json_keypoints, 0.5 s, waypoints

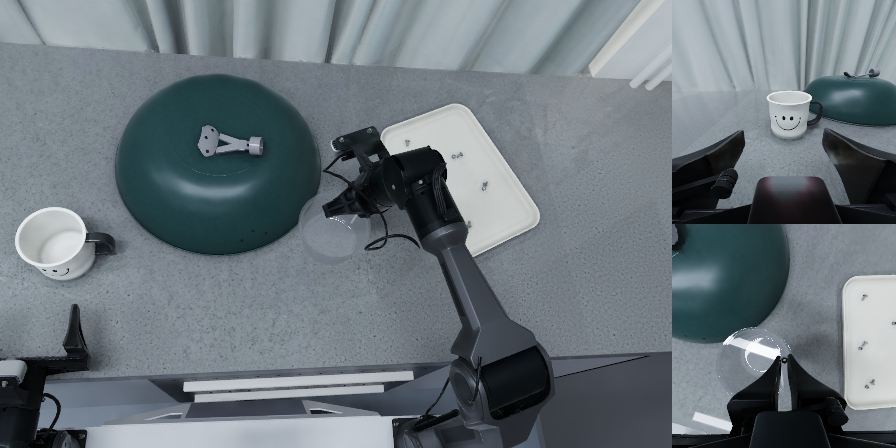R 365 -172 108, 30 9 -95, 38 -92 3, 7. L 184 300 69, 99 3 -12, 3 -100 -2, 100. Camera -4 4 847, 40 -17 -90, -4 -99 16
{"right": {"points": [328.9, -182.8, 222.2, 359.4, -159.4, 107.7, 370.0, -184.6, 108.6]}, "left": {"points": [65.3, 296.4, 82.4, 186.4, 240.6, 67.5, 182.5, 360.3, 69.6]}}

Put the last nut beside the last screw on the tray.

{"right": {"points": [465.7, -297.7, 208.5, 515.4, -287.5, 99.2, 522.4, -308.3, 102.7]}, "left": {"points": [65.3, 296.3, 82.5, 186.4, 240.5, 67.6, 182.5, 360.2, 69.7]}}
